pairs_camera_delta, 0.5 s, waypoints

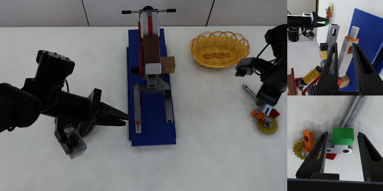R 335 4 729, 2 41 91, 56 -76 33, 44. L -49 54 575, 91 26 32, -42 56 72, 23. Camera 684, 0 -45 -89

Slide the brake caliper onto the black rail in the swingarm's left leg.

R: position x=+0 y=+3 z=+7 rotation rx=+0.0 ry=+0.0 rz=+0.0 grip=+1 | L: position x=+0 y=+0 z=+0 rotation rx=-0.1 ry=-0.1 rz=+0.0 grip=-1
